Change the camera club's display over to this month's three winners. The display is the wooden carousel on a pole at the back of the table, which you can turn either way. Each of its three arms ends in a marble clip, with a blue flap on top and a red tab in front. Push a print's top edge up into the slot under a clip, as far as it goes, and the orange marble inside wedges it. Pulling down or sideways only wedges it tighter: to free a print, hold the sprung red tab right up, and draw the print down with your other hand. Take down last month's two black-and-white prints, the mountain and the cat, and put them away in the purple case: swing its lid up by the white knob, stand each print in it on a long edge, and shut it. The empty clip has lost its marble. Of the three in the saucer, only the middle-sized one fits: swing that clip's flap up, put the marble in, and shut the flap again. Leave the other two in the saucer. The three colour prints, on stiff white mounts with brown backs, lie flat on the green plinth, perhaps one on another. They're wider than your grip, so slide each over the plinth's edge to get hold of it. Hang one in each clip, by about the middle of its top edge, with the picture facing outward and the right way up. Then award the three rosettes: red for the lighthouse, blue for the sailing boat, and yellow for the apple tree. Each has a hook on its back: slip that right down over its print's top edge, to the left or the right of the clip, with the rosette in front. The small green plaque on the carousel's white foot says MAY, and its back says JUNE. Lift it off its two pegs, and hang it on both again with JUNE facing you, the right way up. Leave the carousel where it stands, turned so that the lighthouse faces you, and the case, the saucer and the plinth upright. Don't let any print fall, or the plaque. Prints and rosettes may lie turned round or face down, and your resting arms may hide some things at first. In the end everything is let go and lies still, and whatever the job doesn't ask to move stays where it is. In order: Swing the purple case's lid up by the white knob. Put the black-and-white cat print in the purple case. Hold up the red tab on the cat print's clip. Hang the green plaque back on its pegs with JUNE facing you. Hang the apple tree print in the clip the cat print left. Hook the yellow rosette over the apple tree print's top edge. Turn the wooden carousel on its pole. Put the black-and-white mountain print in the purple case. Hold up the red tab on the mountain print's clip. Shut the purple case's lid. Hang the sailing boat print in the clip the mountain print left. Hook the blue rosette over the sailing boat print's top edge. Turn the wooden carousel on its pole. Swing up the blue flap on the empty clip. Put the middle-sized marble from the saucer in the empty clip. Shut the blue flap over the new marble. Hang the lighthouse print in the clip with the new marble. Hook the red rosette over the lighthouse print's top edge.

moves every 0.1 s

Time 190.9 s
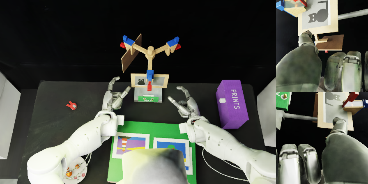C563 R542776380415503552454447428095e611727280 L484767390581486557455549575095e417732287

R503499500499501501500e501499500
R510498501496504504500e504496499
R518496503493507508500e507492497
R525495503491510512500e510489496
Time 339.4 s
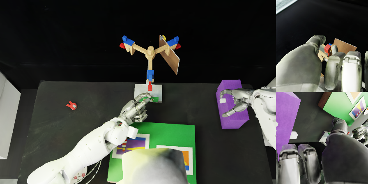C563 R596764358466592479489474404092e628712263 L512752366584450521524568570028e417742277

R440534478499477494500e494510509
R418542463501468494500e491515511
R406543447502461495500e489518511
R405539433502459497500e487519512
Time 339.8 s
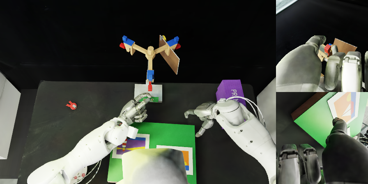C563 R561781339488594469535474410092e624719267 L512752366584450521524568570028e417742277

R412530426503460501500e487519510
R426519428503464503500e488518508
R445510439502472504500e490514506
R469504462501483503500e494508503
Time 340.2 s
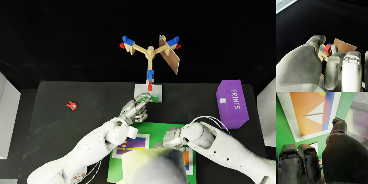C563 R532789312500595470573479435092e620725270 L512752366584450521524568570028e417742277

R489501486501494501500e498503501
R498500498
hold
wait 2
R501506500500499500500
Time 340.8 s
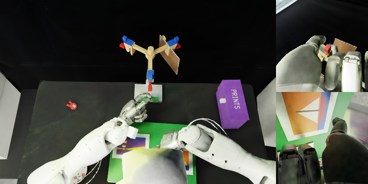C563 R531789310500596470576480438092e620726270 L512752366584450521524568570028e417742277

R501512500501497501500
R500514500501497501500
R500513501
R501507500
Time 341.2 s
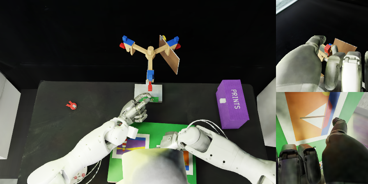C563 R531794310500596471577482439092e619727271 L512752366584450521524568570028e417742277

R502503499
R503502499e502492503
R503501499e502491503
R509501498
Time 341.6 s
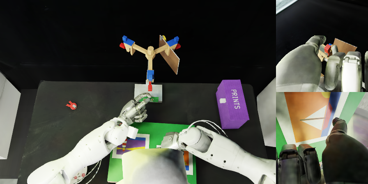C563 R532795309500596472578482440093e620725271 L512752366584450521524568570028e417742277

R513501496
R515501496499499500500
R515501496
R514501497
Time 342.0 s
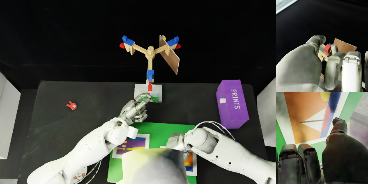C563 R538795308500596471578482440093e623722268 L512752366584450521524568570028e417742277

R510501497
R511501497e505490498
R513501497e506488497
R514500497
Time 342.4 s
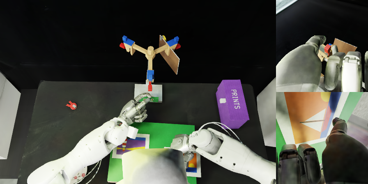C563 R542795307500596471578482441093e625719266 L512752366584450521524568570028e417742277

R512500497
R511501497
R510501498
R509501498499500499500
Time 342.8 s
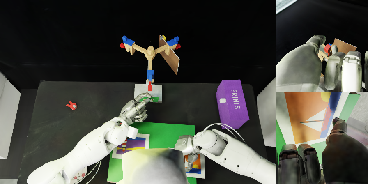C563 R546795305500596471578482441093e627717263 L512752366584450521524568570028e417742277

R506500498
R503501499e501493503
R501497500e501492504
R500492501
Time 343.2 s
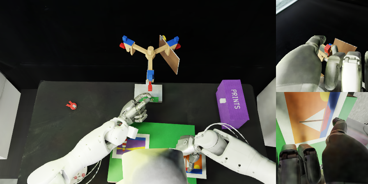C563 R548794305501595470578481441093e627715264 L512752366584450521524568570028e417742277

R499488500500500500460
R499487500500500500460
R498487501500500500460
R499490501500500500471
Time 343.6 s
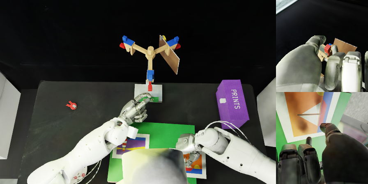C563 R547789305501595470578481441030e628713263 L512752366584450521524568570028e417742277

R500496500500500500487
hold
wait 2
R501500499499501500500e500499500
R505501498496504499500e501496499
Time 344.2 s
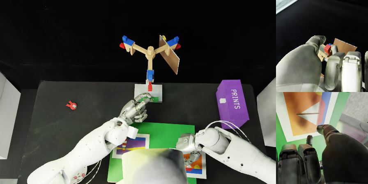C563 R547788305500595469577480440022e628712263 L512752366584450521524568570028e417742277

R511502498493508498500e502493498
R516502497491512498500e504489496
R520502496489515498500e505486494
R524501497487518498500e505485493
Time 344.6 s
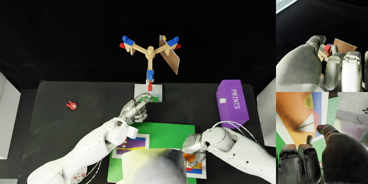C563 R555789303495589454564468430022e630708261 L512752366584450521524568570028e417742277

R527500497485521499500e506484490
R529500497484524499500e506484488
R529499497484526499500e506485487
R528497497484526500500e506487485
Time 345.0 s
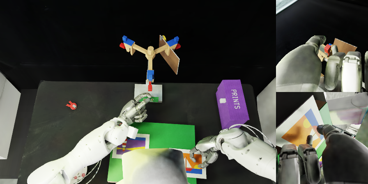C563 R567789302476576439536449422022e632701256 L512752366584450521524568570028e417742277

R526497498485526501500e505489484
R524497498486526501500e505491484
R522496498486525502500e504493484
R519496499487522504500e503496486
